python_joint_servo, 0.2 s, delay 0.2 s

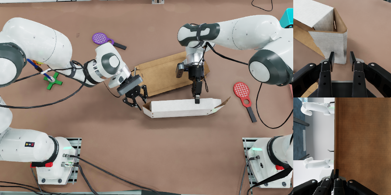R joints 33 48 -2 -96 38 64 -69, 221 -176 144, -100 3 -7, 7 0 -100, 4. L joints -3 28 -40 -133 -48 132 145, 219 85 83, -62 -49 -61, -58 81 -5, 36. Camera -65 22 1036, 33 4 -94, 1 -100 -4
right.servo_j([0.580, 0.835, -0.029, -1.667, 0.661, 1.113, -1.210])
right.gripper.move(0.004)
left.servo_j([-0.044, 0.490, -0.697, -2.324, -0.839, 2.312, 2.533])
left.gripper.move(0.036)

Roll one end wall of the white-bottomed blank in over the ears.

right.servo_j([0.617, 0.828, -0.043, -1.686, 0.634, 1.219, -1.221])
right.gripper.move(0.000)
left.servo_j([-0.025, 0.472, -0.752, -2.386, -1.027, 2.418, 2.551])
